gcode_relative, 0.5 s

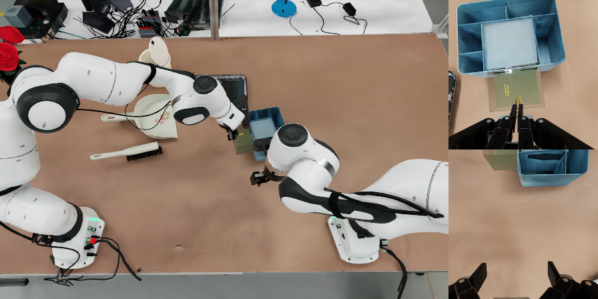R 113 -196 186, 0 -1 -100, 19 -98 1, 88. L 340 -81 127, 4 -28 -96, -100 -6 -3, 6. Camera -192 -29 1141, 41 -1 -91, -2 -100 0

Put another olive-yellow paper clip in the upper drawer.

T1 G91 G1 X0.0 Y0.0 Z0.0 A0.0 B0.0 C0.0 S88.7
T2 G91 G1 X-6.7 Y-13.6 Z-0.3 A-0.8 B0.0 C2.7 S0.3
